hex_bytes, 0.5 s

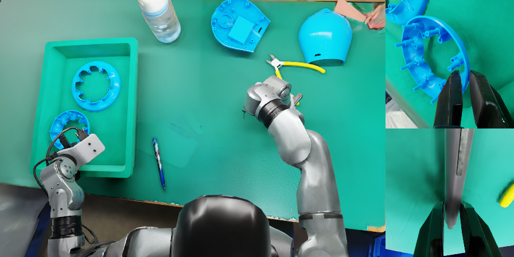R 129 837 122, 24 95 -21, 66 0 75, 14. L -410 786 52, -21 89 41, 44 46 -77, 9. Camera 851, -13 98 12, 99 13 0

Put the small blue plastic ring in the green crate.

8008008008008008009727FB8208307F67F2816B4C
